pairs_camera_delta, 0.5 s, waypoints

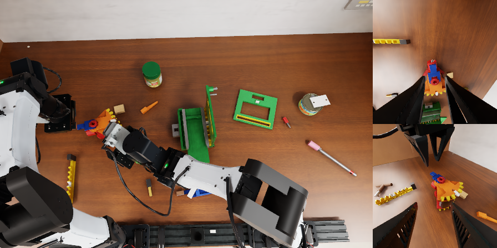R -220 51 691, -80 -23 55, 47 -82 33, 61. L -344 -8 691, -2 24 97, -12 -96 24, 35. Camera 785, -1 -36 -93

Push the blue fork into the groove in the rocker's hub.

R: position x=+0 y=+0 z=+0 rotation rx=-0.1 ry=-0.1 rz=-0.1 grip=+1 | L: position x=+6 y=-5 z=-2 rotation rx=-1.0 ry=+7.8 rz=+23.5 grip=+40
